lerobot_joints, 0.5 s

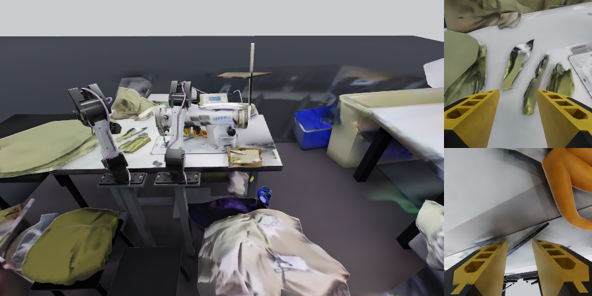R joints -6 133 101 -76 -2 15, 361 -162 14, -31 7 -95, -36 -93 5, 36. L joints 41 80 43 -24 36 46, 296 257 103, 68 -19 -71, -26 -97 1, 55. Camera -680 -323 712, 79 -2 -61, -2 -100 0
{"right_j1.pos": -6.1, "right_j2.pos": 132.9, "right_j3.pos": 100.8, "right_j4.pos": -76.3, "right_j5.pos": -2.2, "right_j6.pos": 15.2, "right_grip.pos": 39, "left_j1.pos": 40.7, "left_j2.pos": 80.3, "left_j3.pos": 43.1, "left_j4.pos": -23.8, "left_j5.pos": 35.9, "left_j6.pos": 45.8, "left_grip.pos": 58}

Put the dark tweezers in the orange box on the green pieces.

{"right_j1.pos": -6.1, "right_j2.pos": 131.9, "right_j3.pos": 97.2, "right_j4.pos": -74.6, "right_j5.pos": -2.9, "right_j6.pos": 16.3, "right_grip.pos": 39, "left_j1.pos": 40.7, "left_j2.pos": 80.3, "left_j3.pos": 43.1, "left_j4.pos": -23.8, "left_j5.pos": 35.9, "left_j6.pos": 45.8, "left_grip.pos": 59}
